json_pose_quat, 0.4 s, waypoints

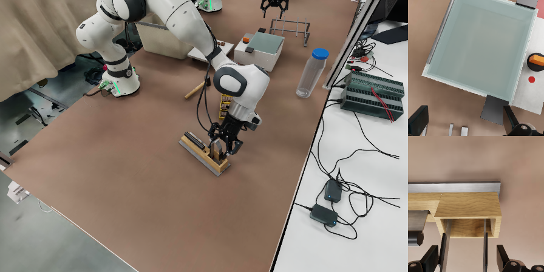R 662 -723 98, -18 -55 -82, 96 -29 -1, 71. L 557 198 196, 10 -29 -95, -94 -35 0, 89. Camera 862 -1147 851, -31 50 -81, 88 48 -3
{"right": {"position": [0.662, -0.723, 0.098], "rotation": [0.175, 0.764, 0.571, -0.245], "gripper": 0.071}, "left": {"position": [0.557, 0.198, 0.196], "rotation": [0.091, 0.810, -0.565, 0.128], "gripper": 0.089}}

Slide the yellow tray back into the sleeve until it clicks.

{"right": {"position": [0.663, -0.672, 0.143], "rotation": [0.129, 0.749, 0.620, -0.195], "gripper": 0.072}, "left": {"position": [0.548, 0.082, 0.183], "rotation": [0.114, 0.810, -0.561, 0.126]}}
